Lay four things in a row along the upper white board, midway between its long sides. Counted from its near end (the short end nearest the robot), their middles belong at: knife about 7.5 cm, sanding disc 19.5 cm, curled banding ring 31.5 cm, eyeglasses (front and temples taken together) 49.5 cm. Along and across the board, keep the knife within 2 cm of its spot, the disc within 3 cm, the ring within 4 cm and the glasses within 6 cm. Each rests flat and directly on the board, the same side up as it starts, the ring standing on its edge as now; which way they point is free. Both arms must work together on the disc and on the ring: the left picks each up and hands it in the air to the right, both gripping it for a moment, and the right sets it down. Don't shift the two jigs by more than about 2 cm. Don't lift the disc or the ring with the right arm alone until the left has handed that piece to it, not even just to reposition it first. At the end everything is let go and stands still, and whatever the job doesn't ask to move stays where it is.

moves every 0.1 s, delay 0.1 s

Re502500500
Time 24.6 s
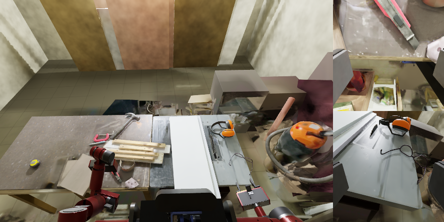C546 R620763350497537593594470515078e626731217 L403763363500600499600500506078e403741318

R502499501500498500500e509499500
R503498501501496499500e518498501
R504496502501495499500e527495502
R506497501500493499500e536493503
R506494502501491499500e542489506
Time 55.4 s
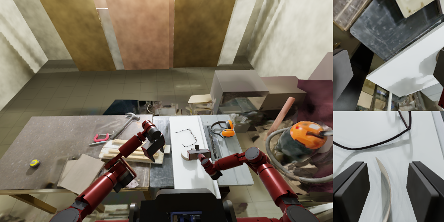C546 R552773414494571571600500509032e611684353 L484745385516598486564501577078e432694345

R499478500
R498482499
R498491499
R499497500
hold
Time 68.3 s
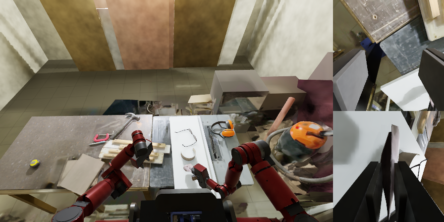C546 R547770372461561569470421553010e584662342 L465740370502600495553503585049e424713341

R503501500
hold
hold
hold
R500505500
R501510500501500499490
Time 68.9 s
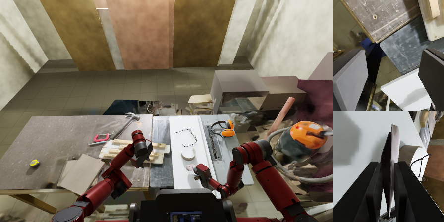C546 R547770372461562568470421554010e584663342 L465740370502600495553503585049e424713341

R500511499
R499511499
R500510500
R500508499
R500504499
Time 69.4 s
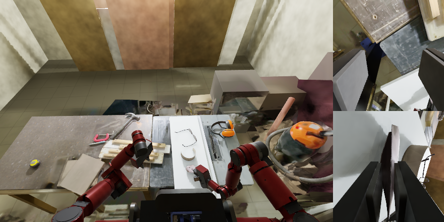C546 R548776372461561569469421553010e584667343 L465740370502600495553503585049e424713341

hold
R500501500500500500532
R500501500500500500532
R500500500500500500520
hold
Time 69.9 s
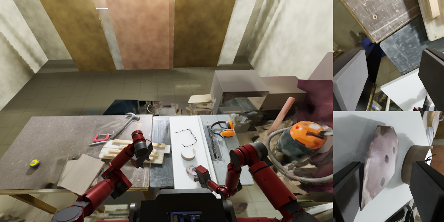C546 R548776372461561569469421553042e583668343 L465740370502600495553503585049e424713341

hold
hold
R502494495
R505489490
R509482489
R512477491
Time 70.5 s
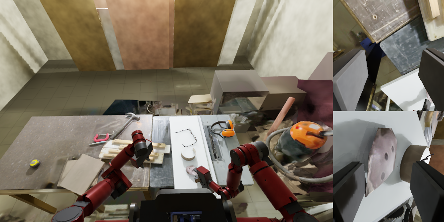C546 R550772368461562569469421553042e585663342 L465740370502600495553503585049e424713341

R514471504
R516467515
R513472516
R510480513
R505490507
